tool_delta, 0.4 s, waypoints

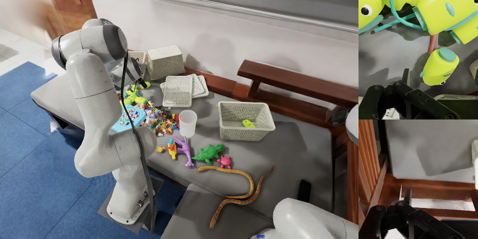R 551 485 360, 19 89 42, -92 1 39, 88. L -252 808 971, 16 91 39, -65 -20 74, 88. Camera 859, 0 77 63, 100 0 0

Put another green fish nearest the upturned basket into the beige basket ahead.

L501495535500499512501
